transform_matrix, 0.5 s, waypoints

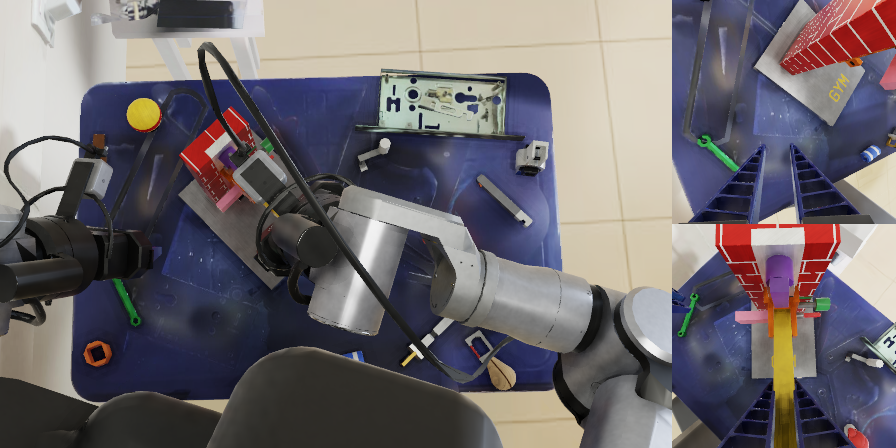R 306 107 187, 23 42 -88, 88 -48 0, 18. L 228 273 124, 34 -27 -90, 13 -94 33, 26. Camera 138 -1 1166, 18 5 -98, 28 -96 0
right matrix: 0.420 0.879 0.228 0.306 0.774 -0.478 0.416 0.107 0.474 0.001 -0.880 0.187; gripper: 0.018
left matrix: 0.932 0.126 0.339 0.228 0.226 -0.935 -0.273 0.273 0.283 0.331 -0.900 0.124; gripper: 0.026

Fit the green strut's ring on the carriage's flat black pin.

right matrix: 0.420 0.878 0.227 0.306 0.773 -0.478 0.417 0.107 0.475 0.000 -0.880 0.187; gripper: 0.000
left matrix: 0.805 0.593 0.007 0.196 0.589 -0.797 -0.132 0.320 -0.073 0.110 -0.991 0.082; gripper: 0.027
